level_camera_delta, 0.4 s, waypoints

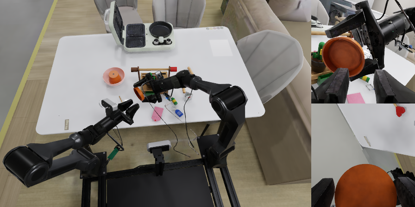R -78 706 465, -92 40 -7, 38 81 -44, 70. L -105 692 392, 70 11 71, 70 -28 -65, 27. Camera 885, -1 87 50, 100 1 0

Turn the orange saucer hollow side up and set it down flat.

R503498500489507502493 L500499499501500500499
